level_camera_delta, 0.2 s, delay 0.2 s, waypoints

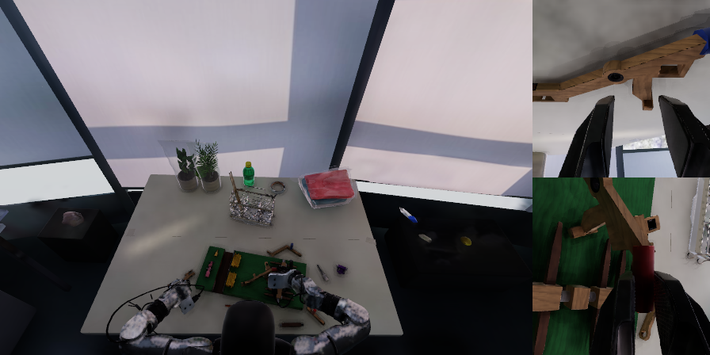R 76 975 423, -47 63 62, 1 -70 72, 13. L -331 1038 366, -40 85 33, -74 -9 -67, 32. Camera 1073, 2 73 69, 100 -3 0

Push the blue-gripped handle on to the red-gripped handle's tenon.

R500501501502500499487 L490513504499500502468
